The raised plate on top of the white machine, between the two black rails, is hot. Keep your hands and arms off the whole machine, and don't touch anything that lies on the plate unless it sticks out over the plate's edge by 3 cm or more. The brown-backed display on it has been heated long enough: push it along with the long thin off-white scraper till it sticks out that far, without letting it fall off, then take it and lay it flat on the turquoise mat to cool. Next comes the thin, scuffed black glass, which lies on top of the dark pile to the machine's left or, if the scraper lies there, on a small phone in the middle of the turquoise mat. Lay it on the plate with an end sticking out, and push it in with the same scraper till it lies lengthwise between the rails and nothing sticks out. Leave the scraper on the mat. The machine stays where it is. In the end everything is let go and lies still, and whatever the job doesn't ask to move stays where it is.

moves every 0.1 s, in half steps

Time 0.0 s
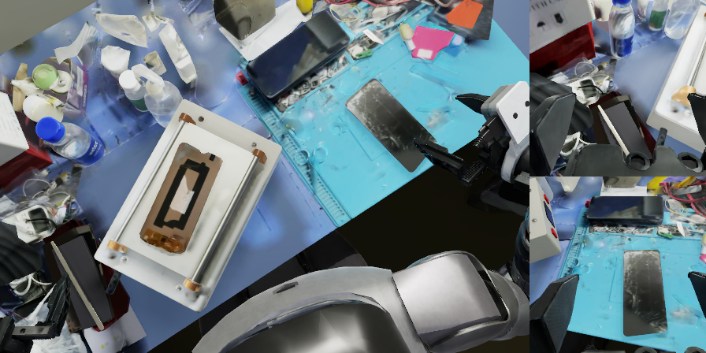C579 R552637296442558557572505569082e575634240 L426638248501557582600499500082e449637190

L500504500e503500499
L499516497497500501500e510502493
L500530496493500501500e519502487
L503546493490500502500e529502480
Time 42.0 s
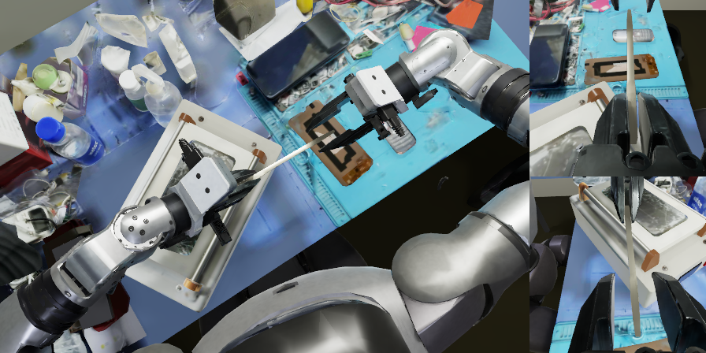C579 R513642289422543455449499586027e571601277 L495646279576548543551498414006e429621226

L504496500
L504498500
L504498500
hold
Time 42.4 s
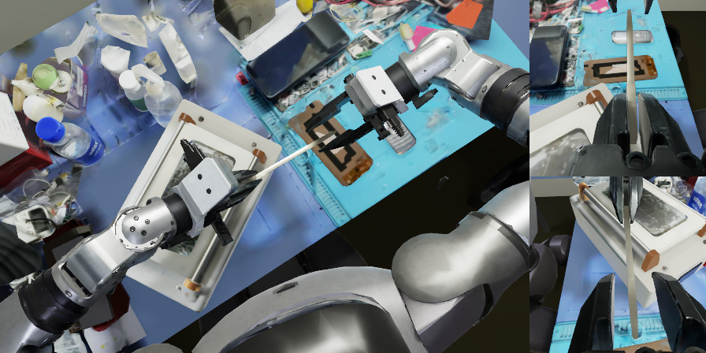C579 R513642289422543455449499586027e571601277 L496646279577547543550498414006e429621226

hold
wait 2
R497512497
R494524495
R492530494
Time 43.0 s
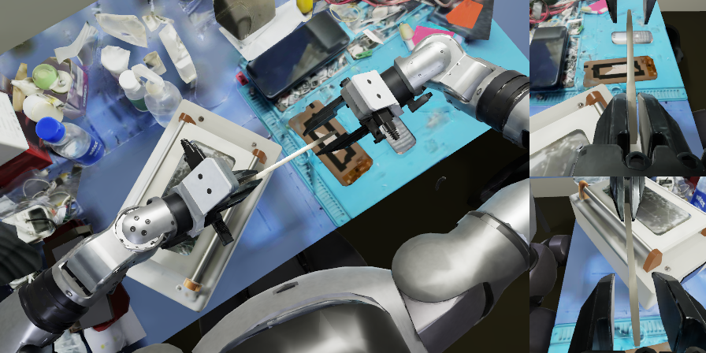C579 R511644288422543454449499586027e570602278 L496646279577547543550498413006e429621226

R493528497
R495526498
R495524498
R498516499
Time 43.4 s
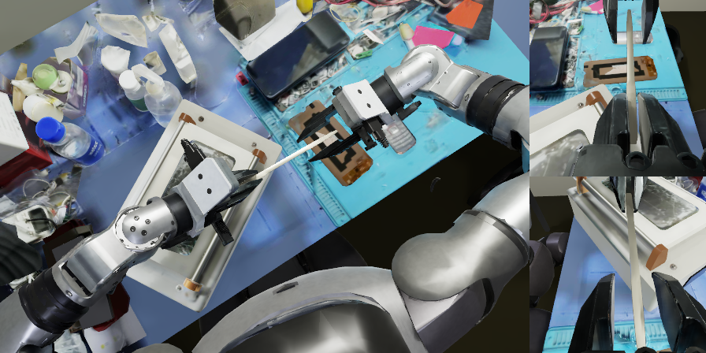C579 R510648288422543454449499586027e569605279 L496646279577547543550498413006e429621227

R500508500
hold
hold
R503502499498500499474
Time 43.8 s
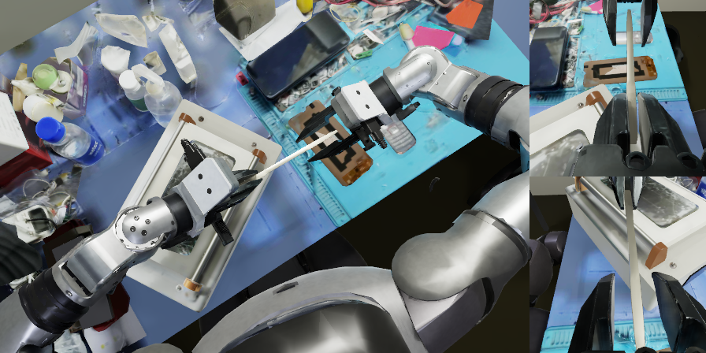C579 R510649288422543454449499586020e569605279 L496646279577547543550498413006e429621227

R503502499498500499474
R502500501500500500488
R502500501500500500495
R502500501500500500495
R502500501500500500495
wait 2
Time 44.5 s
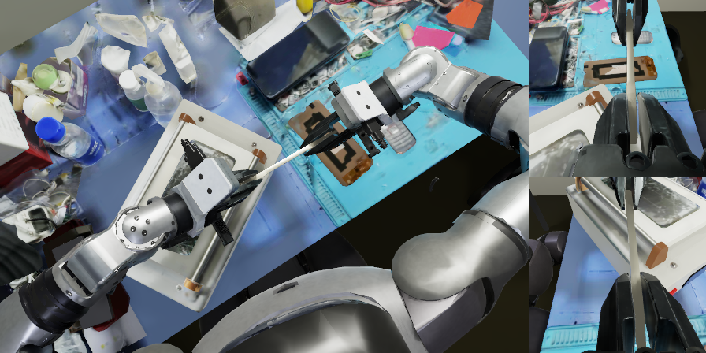C579 R510649288422543454449499586007e569605279 L496646279577547543550498413006e429621227

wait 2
L498500499500500500520
L498500499500500500520
L498500499500500500514
hold
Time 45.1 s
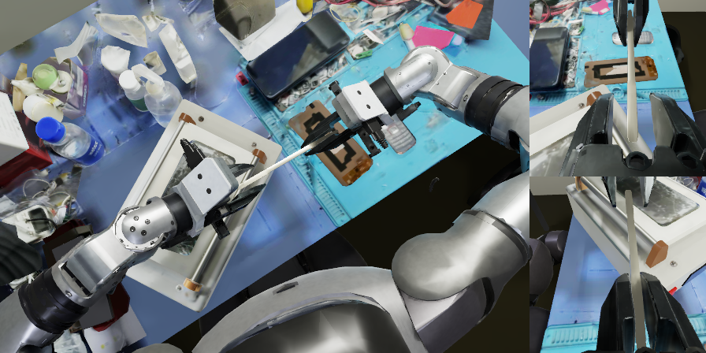C579 R510649288422543454449499586007e569605279 L496646279577547544550498414025e429621226

hold
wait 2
L487488494
L475478487
R515500511 L447476485498502499500
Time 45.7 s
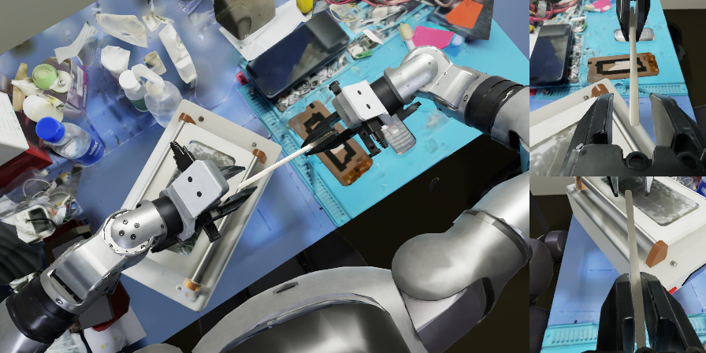C579 R511649288422543454449499586007e569606278 L492644278576548543550498414025e428618223

R532500521 L431478487495506498500
R547512532503518512495 L402492498495508498500
R552524535508534526495 L387504507497508497500
R563532539509552528495 L371514510504502502500
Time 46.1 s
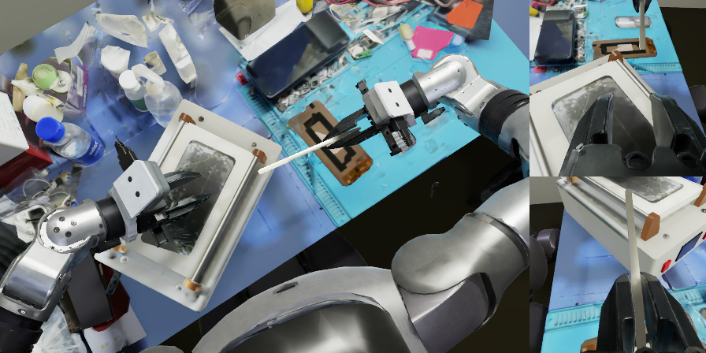C579 R520653292414537465462498592007e572609276 L475644276579549538546493412025e427611215

R574530546514560524495 L365516507509498504500
R584530551505566509495 L365512499507496510500
R589530551497568501495 L363508493502496514500
R592532548490568493495 L378500485494500524500
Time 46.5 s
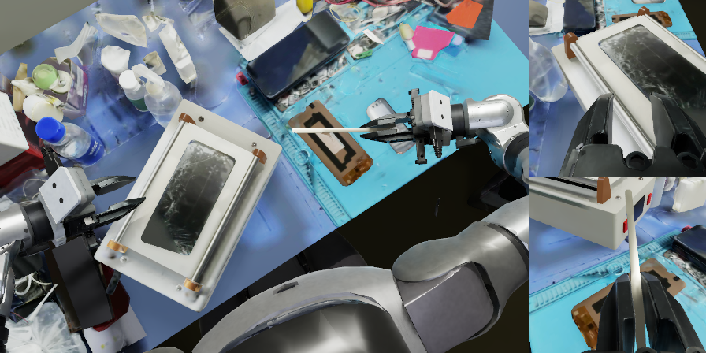C579 R534660299406533502502498600007e575614269 L453647275576552538547496412025e427611213

R595536547488568488495 L391496480490502528500
R595536543489568484495 L420492477491502525500e498494504
R599542538491568481495e518502464 L438492481494500519500
R601542534493568481495e519504463 L464490493498498510500
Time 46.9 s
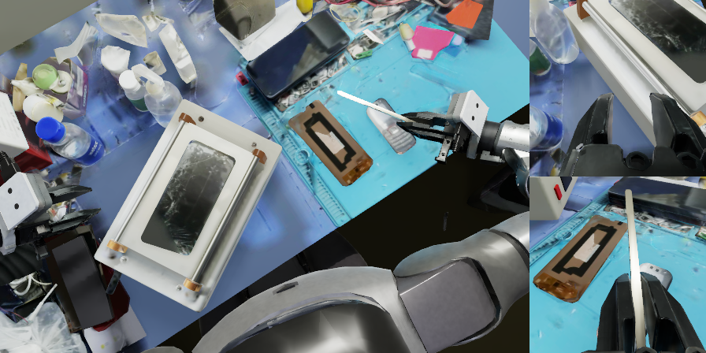C579 R551667306418543538544503590007e578615264 L440646271570564533544498410025e427610214

R597536539498568484495 L480492500
R587528541499562487495 L490494502
R587528537496560489495 L495496502
R561540521494540493495 L494496504
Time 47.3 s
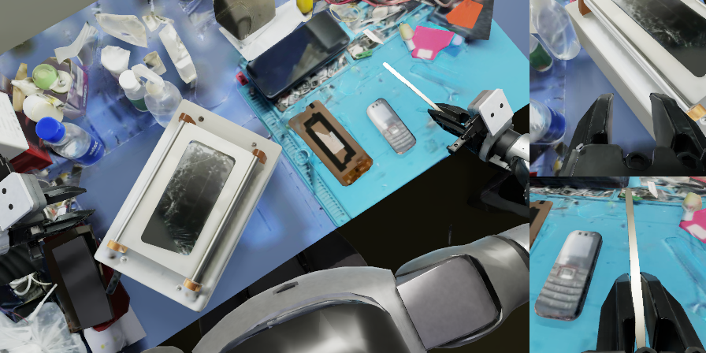C579 R565673313440548564573500568007e580616261 L439646271569564532544498410025e427610214

R537552506495520496495 L494496504
R521546498498506495495 L495496502
R517532497499502493495e491538485 L497498501
R515516496499500493495e498518486
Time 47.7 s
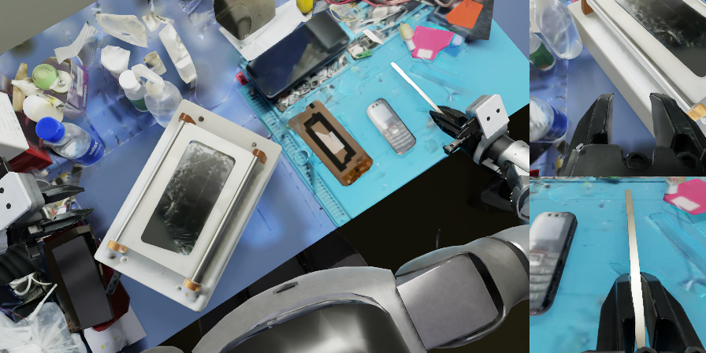C579 R568679314445548568578501563007e578623259 L439646271569565533545498411025e427610214

R509510495498498495495
R506504496498498495521
R504506491497498497521
R504506491497498497514
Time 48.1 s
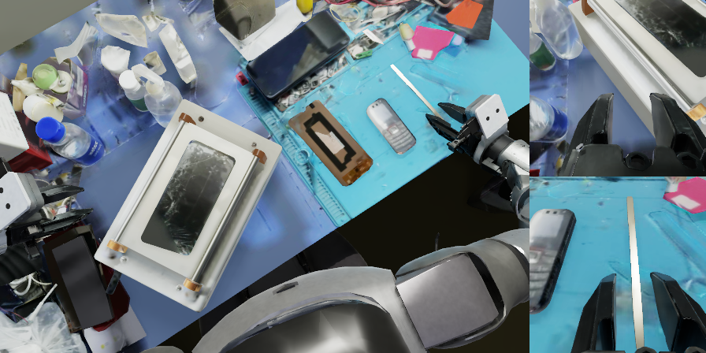C579 R568679314445549568577500563026e578624259 L439646271569564533545498411025e427610214

R506506492
R505506494
R502504495
R502502496
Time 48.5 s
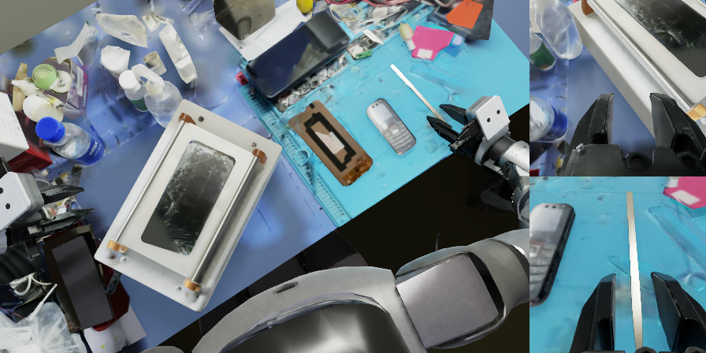C579 R569680314445550567577499564026e578624258 L439646271569564533545498411025e427610214

hold
hold
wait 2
R500480500
R501460498
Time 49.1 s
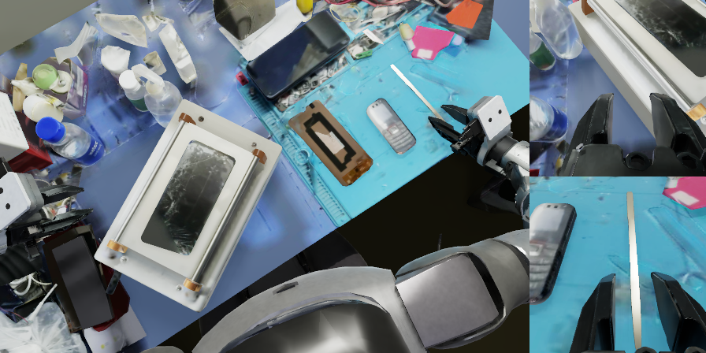C579 R569679313445550567577499564026e578623258 L439646271569564533545498411025e427610214

R505438489
R506426483
R508430488504502506500
R501442492503502508500
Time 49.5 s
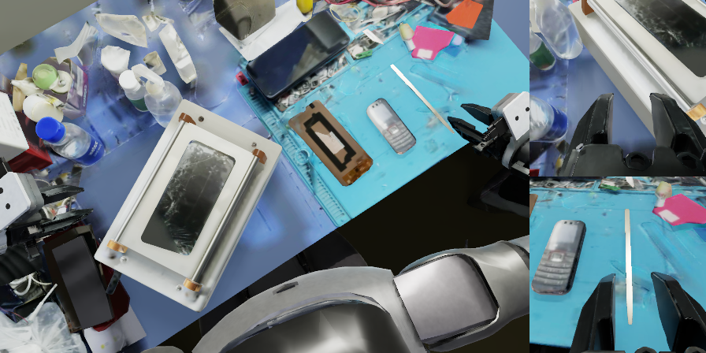C579 R572667309446553566577499564026e582609257 L439646271569564533545498411025e427610214

R498466499504502506500
R497482503505502504500e505494489
R498494505e503506488
R496496505
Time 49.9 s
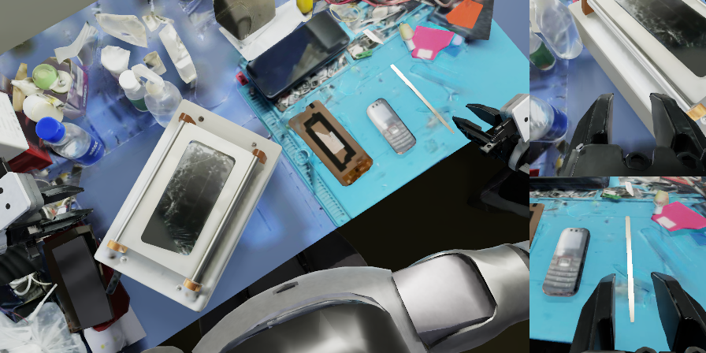C579 R572664309446551567577499564026e583606256 L439646271569564533545498411025e427610214

R496496509
hold
hold
hold
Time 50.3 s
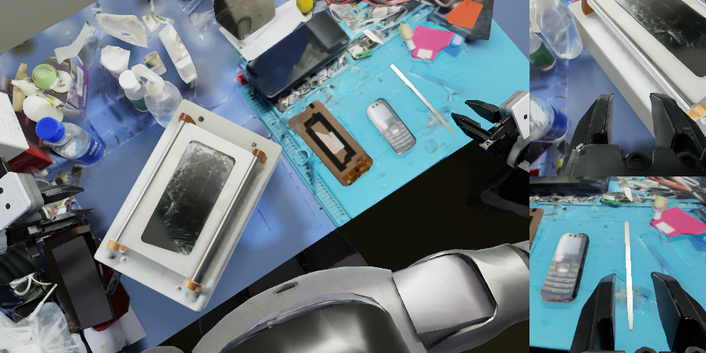C579 R572664310445550567577499563026e583606256 L439646271569564533545498411025e427610214

hold
hold
hold
hold
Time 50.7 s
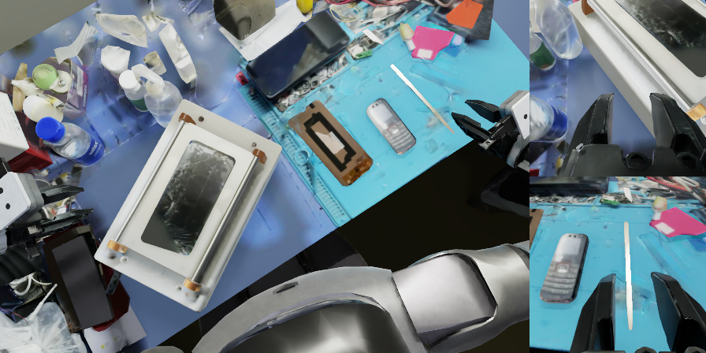C579 R572664310445550567577499563026e583607256 L439646271569564533545498411025e427610214

hold
hold
hold
hold
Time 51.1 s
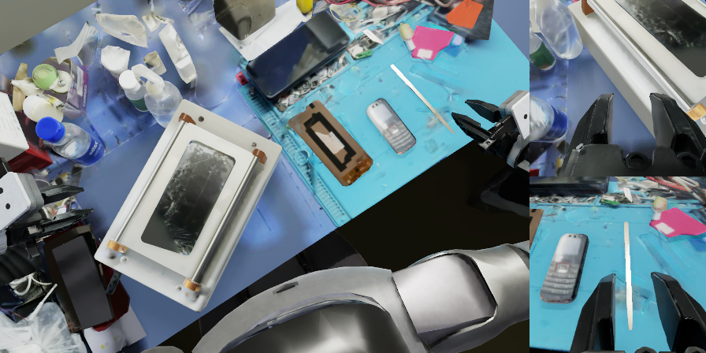C579 R572664310445550567577499563026e583607256 L439646271569564533545498411025e427610214

hold
hold
hold
hold
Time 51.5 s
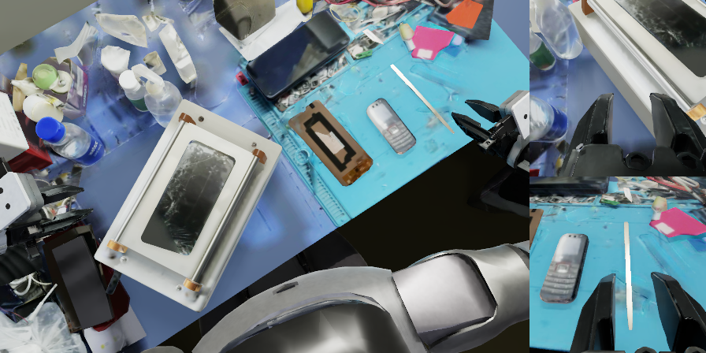C579 R572664310445550567577499563026e583607256 L439646271569564533545498411025e427610214

done
